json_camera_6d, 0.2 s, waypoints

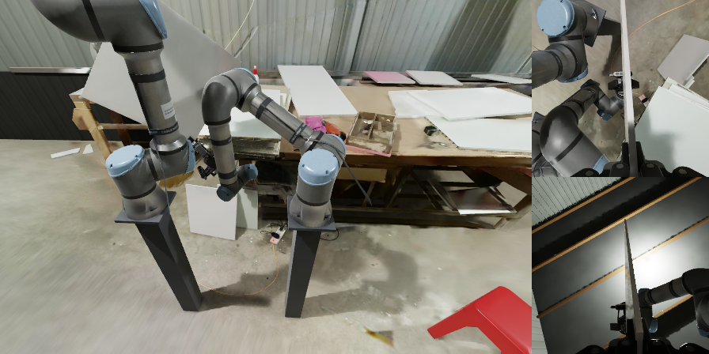R -328 -163 969, -56 -59 -58, 41 41 -81, 6. L -416 -577 711, 23 82 53, -37 -43 82, 6. Camera 1483, 0 -78 -62
{"right": {"position": [-0.328, -0.163, 0.969], "rotation": [-0.717, 0.697, -0.009, 0.411, 0.413, -0.813], "gripper": 0.006}, "left": {"position": [-0.416, -0.577, 0.711], "rotation": [-0.898, 0.388, -0.206, -0.374, -0.430, 0.822], "gripper": 0.006}}

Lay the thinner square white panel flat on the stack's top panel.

{"right": {"position": [-0.302, -0.180, 0.961], "rotation": [-0.695, 0.709, 0.120, 0.271, 0.412, -0.870], "gripper": 0.000}, "left": {"position": [-0.440, -0.590, 0.721], "rotation": [-0.914, 0.402, -0.049, -0.236, -0.431, 0.871], "gripper": 0.000}}
